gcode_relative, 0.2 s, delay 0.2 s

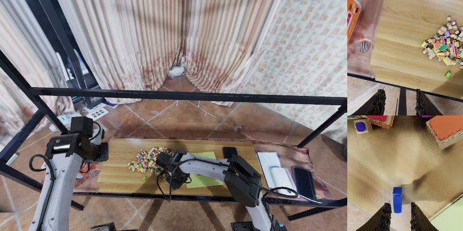R 218 17 26, -2 -3 -100, 62 -78 1, 21. L 275 340 250, 36 4 -93, 12 -99 0, 31. Camera -48 63 843, 67 -5 -74, -6 -100 1

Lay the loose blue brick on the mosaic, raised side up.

T1 G91 G1 X0.1 Y1.0 Z-5.9 A0.4 B-0.1 C0.0 S21.8
T2 G91 G1 X0.0 Y0.0 Z0.0 A0.0 B0.0 C0.0 S30.1
